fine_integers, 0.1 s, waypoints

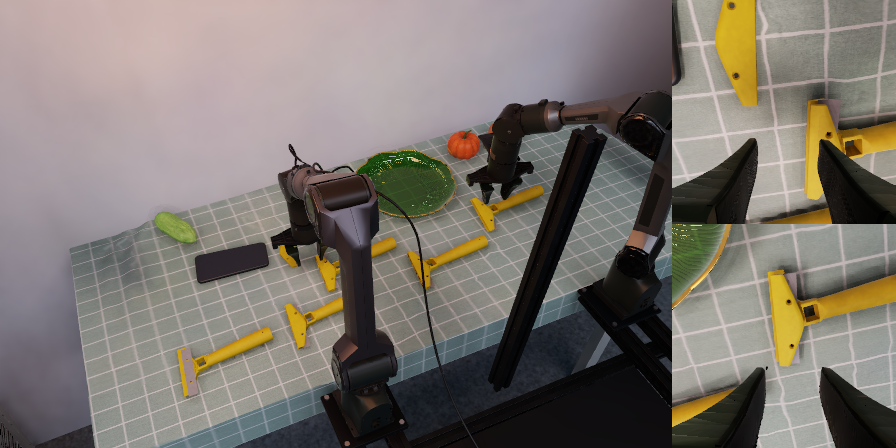R 298 -183 98, 8 -9 -99, -22 -97 8, 36. L 343 253 52, 1 -7 -100, -17 -98 6, 40. Camera -459 557 1016, 64 -29 -71, -42 -91 0
29775,-18301,9838,30355,-3282,1316,3562,34334,25264,5152,30662,-2553,244,4033

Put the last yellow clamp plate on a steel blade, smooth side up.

29844,-18271,9878,30356,-3350,1176,3565,36307,26407,5570,30902,-2694,-42,4070
